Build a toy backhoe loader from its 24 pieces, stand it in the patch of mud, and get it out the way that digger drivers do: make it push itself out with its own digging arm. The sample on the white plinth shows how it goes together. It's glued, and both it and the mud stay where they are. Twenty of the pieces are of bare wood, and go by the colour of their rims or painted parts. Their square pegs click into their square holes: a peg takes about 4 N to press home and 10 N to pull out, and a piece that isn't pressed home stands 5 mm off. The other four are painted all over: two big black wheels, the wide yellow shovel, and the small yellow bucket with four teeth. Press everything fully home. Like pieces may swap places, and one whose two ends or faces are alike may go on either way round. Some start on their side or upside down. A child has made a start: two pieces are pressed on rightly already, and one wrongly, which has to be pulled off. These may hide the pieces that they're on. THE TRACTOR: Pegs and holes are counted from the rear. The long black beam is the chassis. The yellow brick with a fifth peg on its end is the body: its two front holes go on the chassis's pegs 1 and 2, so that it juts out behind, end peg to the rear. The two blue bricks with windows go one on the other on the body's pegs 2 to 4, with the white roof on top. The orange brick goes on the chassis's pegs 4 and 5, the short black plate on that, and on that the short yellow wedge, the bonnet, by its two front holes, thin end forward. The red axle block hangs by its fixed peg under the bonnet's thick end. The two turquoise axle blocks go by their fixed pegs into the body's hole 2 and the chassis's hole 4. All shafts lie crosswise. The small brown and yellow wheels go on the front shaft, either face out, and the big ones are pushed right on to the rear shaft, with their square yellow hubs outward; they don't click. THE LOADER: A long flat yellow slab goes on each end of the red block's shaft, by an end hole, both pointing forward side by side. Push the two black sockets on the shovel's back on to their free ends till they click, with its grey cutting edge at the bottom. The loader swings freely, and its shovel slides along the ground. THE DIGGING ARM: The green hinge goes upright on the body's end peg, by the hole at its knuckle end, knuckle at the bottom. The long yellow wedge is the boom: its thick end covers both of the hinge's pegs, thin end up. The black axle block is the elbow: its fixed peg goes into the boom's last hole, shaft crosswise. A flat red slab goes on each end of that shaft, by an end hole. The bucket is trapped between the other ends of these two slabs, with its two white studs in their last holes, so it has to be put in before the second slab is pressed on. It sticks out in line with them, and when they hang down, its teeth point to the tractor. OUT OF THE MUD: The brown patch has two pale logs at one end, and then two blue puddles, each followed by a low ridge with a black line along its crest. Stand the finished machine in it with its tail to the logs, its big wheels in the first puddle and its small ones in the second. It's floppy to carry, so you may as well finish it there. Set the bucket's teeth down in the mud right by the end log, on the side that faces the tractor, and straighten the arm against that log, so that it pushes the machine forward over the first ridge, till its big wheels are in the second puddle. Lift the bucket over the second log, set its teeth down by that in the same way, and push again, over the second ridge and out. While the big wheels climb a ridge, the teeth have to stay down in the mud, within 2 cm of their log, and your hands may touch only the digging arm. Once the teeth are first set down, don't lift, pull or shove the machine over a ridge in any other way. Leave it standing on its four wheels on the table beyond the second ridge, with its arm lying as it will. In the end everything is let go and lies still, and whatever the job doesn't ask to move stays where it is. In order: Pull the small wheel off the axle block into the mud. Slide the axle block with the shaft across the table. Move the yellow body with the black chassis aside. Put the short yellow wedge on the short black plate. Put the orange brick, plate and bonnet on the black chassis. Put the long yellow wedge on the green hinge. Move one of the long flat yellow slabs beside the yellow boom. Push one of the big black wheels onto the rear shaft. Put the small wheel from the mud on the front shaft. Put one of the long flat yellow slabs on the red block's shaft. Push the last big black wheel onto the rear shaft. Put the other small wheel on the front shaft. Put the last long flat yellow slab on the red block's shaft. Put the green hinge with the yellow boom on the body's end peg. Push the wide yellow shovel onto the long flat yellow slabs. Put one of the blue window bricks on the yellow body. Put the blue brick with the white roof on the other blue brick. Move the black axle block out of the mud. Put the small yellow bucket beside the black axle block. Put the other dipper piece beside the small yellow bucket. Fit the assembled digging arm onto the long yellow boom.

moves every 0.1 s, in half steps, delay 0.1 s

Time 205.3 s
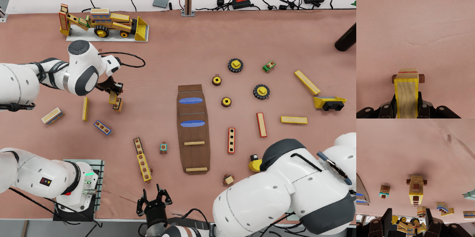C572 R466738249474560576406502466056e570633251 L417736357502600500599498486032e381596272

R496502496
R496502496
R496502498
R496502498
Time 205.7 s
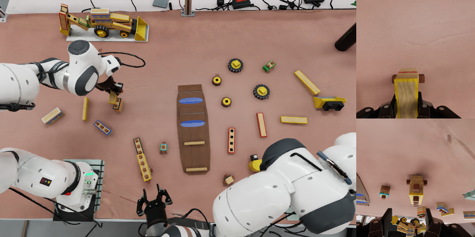C572 R466738249474560575406502466056e570633251 L417736357502600500599498486032e381596272

R496502500
R496502500
R496502500
R496502500
R496502500
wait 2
L510502486498500502490
L518500472
L526498462496502502490
L528496458
L526492458498498502490
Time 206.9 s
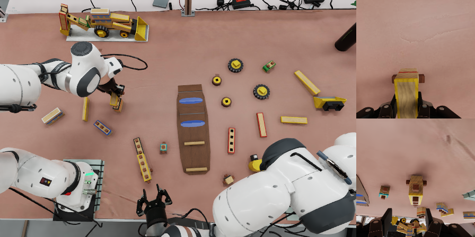C572 R465738249474561575406502466056e570633251 L419737355501600499599498484032e381596272

L522490462
L516488470
L510490476500494502490
L506494478500494502490
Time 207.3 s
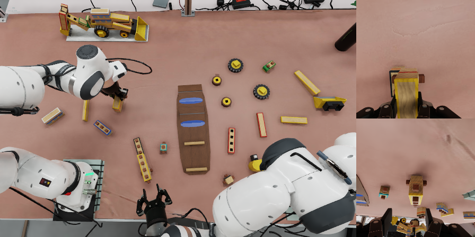C572 R465738249474561575406502466056e570633251 L423738350500600497598499482032e382596271

L506498480502494502490
L506498482502494500490
L504502486502494500490
L504504490504494500490
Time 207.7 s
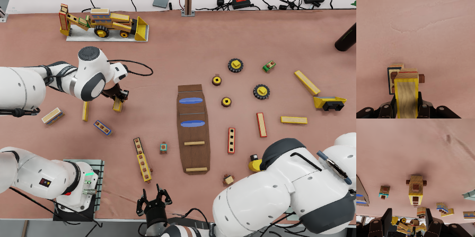C572 R465738249474561575406502466056e570633251 L423739349500600496598500482032e382596271

L504502494504494500490
L506500496504494500490
L508498498504494500490
L508498498504496500490
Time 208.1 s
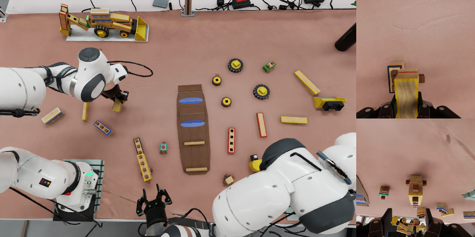C572 R465738249474561575406502466056e570633251 L423739348499600495598500483032e382596271

L508498498504496500490
L508498500504496498490
L506498500504496500490
hold
hold
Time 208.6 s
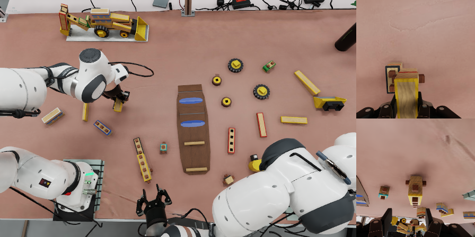C572 R465738249474561575406502466056e570634251 L424739348500600496599500484032e383596271

L494498500
L494496502
L494496502
L496496502
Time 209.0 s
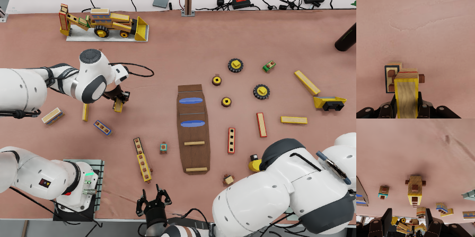C572 R465738249474561575406502466056e570634251 L424740347500600497599500485032e383596271

L496496500
L498496500
L498496500
L498496500
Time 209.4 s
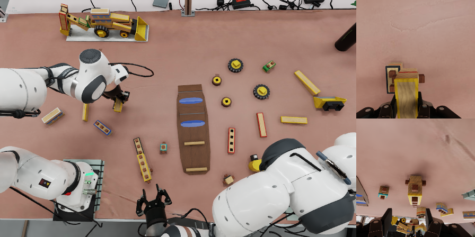C572 R465738249474560575406502466056e570634251 L424740348500600497599500485032e382596271

L498496500
hold
hold
hold
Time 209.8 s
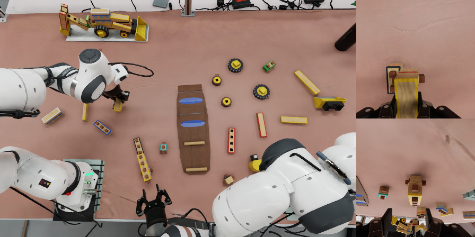C572 R465738249474560575406502466056e570634251 L424739348500600497599500485032e382596271

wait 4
L494502506
L490504514
L478510532
L468516548
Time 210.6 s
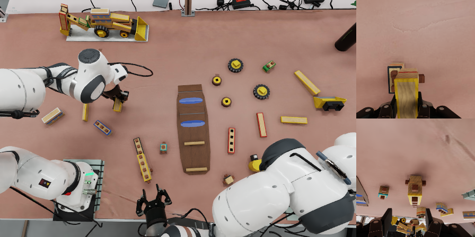C572 R465738249474560575406502466056e570634251 L423739348499600497599500485032e382596271

L474516544
L476528550
L482538550
L484544550498506498490
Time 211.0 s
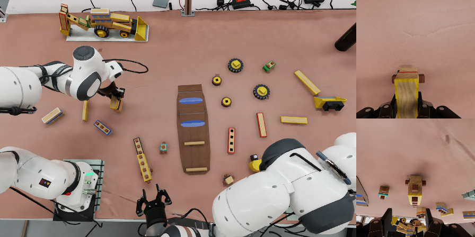C572 R465738249474560575406502466056e570634251 L418739352499600498599500487032e381596272

L490542542496506500490
L496546534496506500490
L502544528496506500490
L504544526
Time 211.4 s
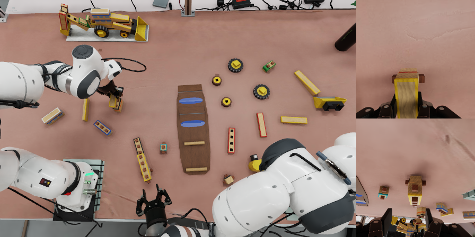C572 R465738249474560575406502466056e570634251 L416741354499600498599500487032e382596275

L502538524
L502538524
L502536522
L502534522
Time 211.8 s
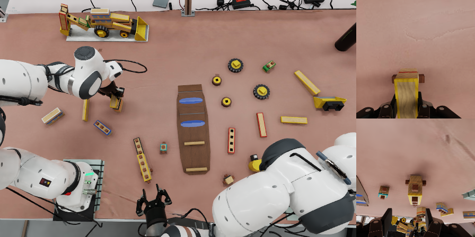C572 R465738249474560575406502466056e570634251 L416744355499600498599500487032e383597278

L500536520
L500536518
L500536516
L500538514
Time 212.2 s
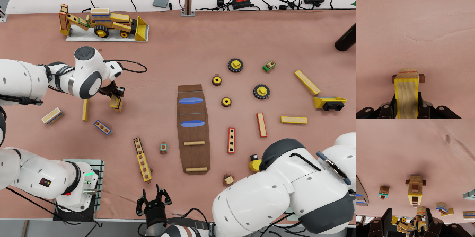C572 R465738249474560575406502466056e570634251 L416745355499600498599500487032e383597279

L500538514
L500538512
L500540510
L500540510
L498540506
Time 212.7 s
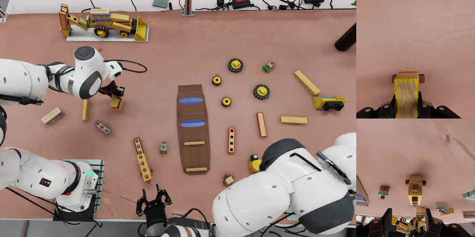C572 R465738249474560575406502466056e570634251 L416745356500600499599500486032e384597279

L498538502494504500490
L498538500494504502490
L498538498494502502490
L498538498494502502490
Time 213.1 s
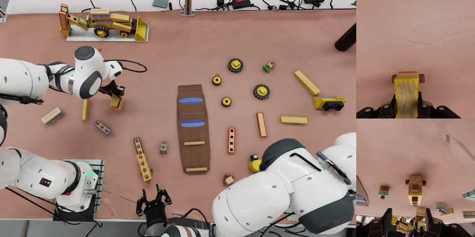C572 R465738249474560575406502466056e570634251 L416745357500600500599500486032e384597279

L498538498494502502490
L498538498494502502490
L498532498494502500490
L498526498
L500514498496500500490
L500500498498500500490
L500502506496500500490
L500502514492502502490
L500512512492502502490
L500522510492502502490
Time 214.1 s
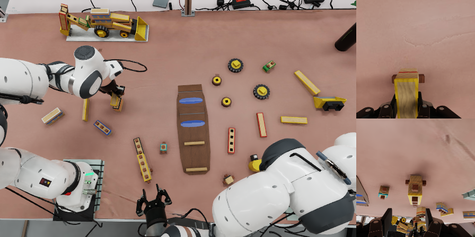C572 R465738249474560575406502466056e570634251 L417744358500600500599500485032e384598280

L498528508494502500490
L498534506494502500490
L498534508
L500530510
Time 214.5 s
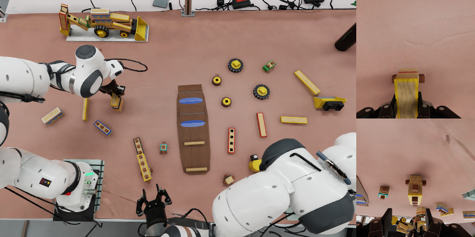C572 R465738249474560575406502466056e570634251 L416745358500600499599500485032e384598281

L500528510
L500524508
L500520508
L500518506
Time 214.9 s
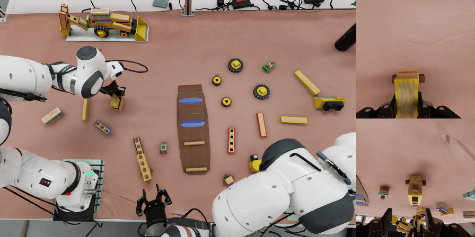C572 R465738249474560575406502466056e570634251 L416747358500600499599500486032e385598282

L500518504
L500518502
L500518502
L498518500
L498520498
L498520496
L498520494
L498520496
L500518496
L500518498
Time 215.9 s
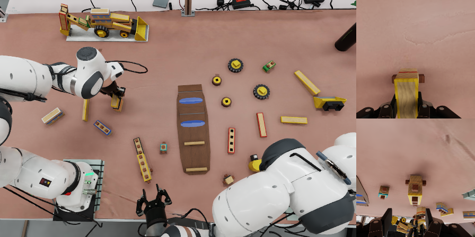C572 R465738249474560575406502466056e570634251 L416748357499600498599500485032e385598282

L500518498
L500516498
L500512500
L502506500
hold
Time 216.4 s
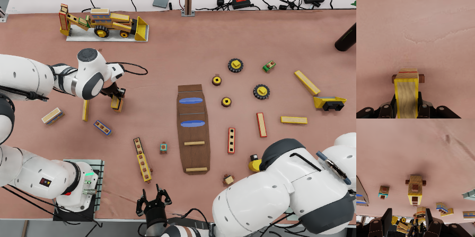C572 R465738249474560575406502466056e570634251 L416750357499600498599500484032e385599284

L504496502
L504496502
L504496502
L504496502
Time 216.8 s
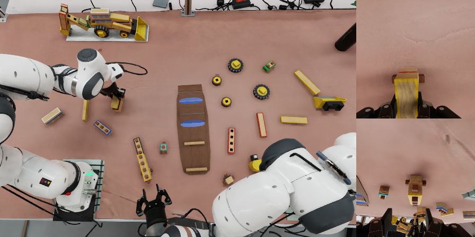C572 R465738249474560575406502466056e570634251 L416750357500600497599500484032e386599284

L504496502
hold
hold
hold
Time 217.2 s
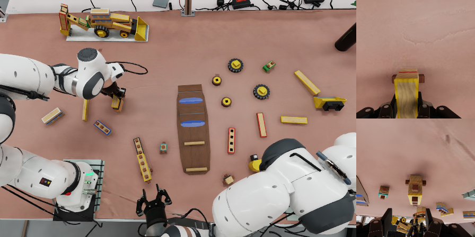C572 R465738249474560575406502466056e570634251 L416750357500600498599499484032e386599284

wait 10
L498498498
L496498498
L496500498
L498502498
hold
L498504498
L498504498
L498506498
L498508498
L498508498
L498510498
L498510498
L498510498
L498510498
L498510498
L498510498
L498508500
L500506500
